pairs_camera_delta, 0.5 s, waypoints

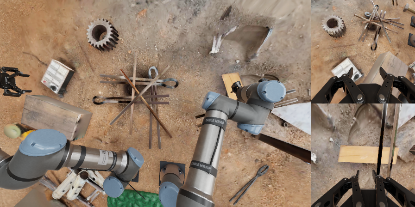R 431 -42 776, 15 0 99, 34 94 -5, 46. L -673 -107 766, 49 1 87, 28 95 -17, 87. Camera 956, -16 0 -99

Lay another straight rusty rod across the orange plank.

R: position x=-202 y=-68 z=+36 rotation rx=-1.4 ry=-1.7 rz=-7.8 grip=-1 | L: position x=+0 y=+0 z=+0 rotation rx=+0.0 ry=+0.0 rz=+0.1 grip=+1
